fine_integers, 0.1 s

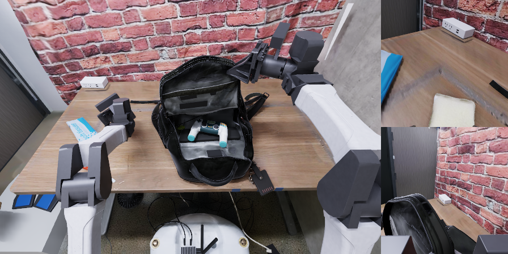R 574 -120 334, 51 86 0, 86 -51 7, 22. L 660 353 50, 74 59 -33, 66 -73 16, 74. Camera 51 24 632, 69 -1 -73, -3 -100 -2
57397,-11976,33431,-15792,-9729,-16454,2201,66037,35282,4978,-21426,-9670,-16155,7400

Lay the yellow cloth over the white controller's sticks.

57412,-11987,33411,-15806,-9709,-16438,1859,66513,35595,5146,-20128,-10667,-16816,7400
